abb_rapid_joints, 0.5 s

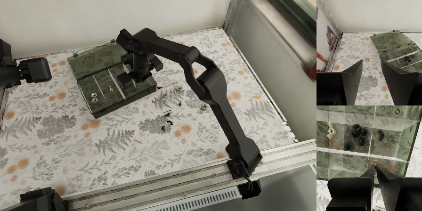R joints 33 135 120 -65 0 8, 420 -38 60, 14 9 -99, 41 -91 -3, 3. L joints -1 71 74 -46 0 0, 352 300 282, 74 -1 -67, -2 -100 -1, 35. Camera -119 7 716, 52 -12 -84, -23 -97 0
T_ROB_R: MoveAbsJ [32.5,135.2,119.6,-64.9,0.0,8.2], vmax, fine, tool0;
T_ROB_R: g_MoveTo 2.6;
T_ROB_L: MoveAbsJ [-1.3,70.7,74.3,-45.5,-0.5,0.5], vmax, fine, tool0;
T_ROB_L: g_MoveTo 35.3;

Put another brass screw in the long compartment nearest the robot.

T_ROB_R: MoveAbsJ [32.6,136.1,114.4,-58.7,0.2,8.2], vmax, fine, tool0;
T_ROB_R: g_MoveTo 0.0;
T_ROB_L: g_MoveTo 35.1;
